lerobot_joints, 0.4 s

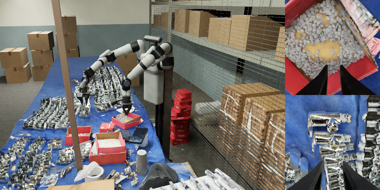R joints -69 20 -63 -60 21 69 -53, 585 -179 93, 1 2 -100, 72 -69 -1, 29. L joints -94 26 -112 -83 116 46 6, 423 137 69, -1 -3 -100, -53 -84 3, 18. Torso joints 708. Base. Camera 1419 1450 808, -62 -71 -34, -75 66 0
{"right_j1.pos": -68.9, "right_j2.pos": 20.3, "right_j3.pos": -63.4, "right_j4.pos": -59.8, "right_j5.pos": 21.4, "right_j6.pos": 68.7, "right_j7.pos": -52.6, "right_grip.pos": 32, "left_j1.pos": -94.5, "left_j2.pos": 26.2, "left_j3.pos": -111.9, "left_j4.pos": -83.0, "left_j5.pos": 116.1, "left_j6.pos": 46.0, "left_j7.pos": 5.7, "left_grip.pos": 19, "t1.pos": 708.3, "forward.pos": 0.0, "left.pos": 0.0, "turn_left.pos": 0.0}

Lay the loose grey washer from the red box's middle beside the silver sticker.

{"right_j1.pos": -68.9, "right_j2.pos": 20.3, "right_j3.pos": -63.4, "right_j4.pos": -59.8, "right_j5.pos": 21.4, "right_j6.pos": 68.7, "right_j7.pos": -52.6, "right_grip.pos": 32, "left_j1.pos": -91.8, "left_j2.pos": 25.2, "left_j3.pos": -112.4, "left_j4.pos": -82.0, "left_j5.pos": 115.5, "left_j6.pos": 43.8, "left_j7.pos": 6.6, "left_grip.pos": 21, "t1.pos": 708.3, "forward.pos": 0.0, "left.pos": 0.0, "turn_left.pos": 0.0}
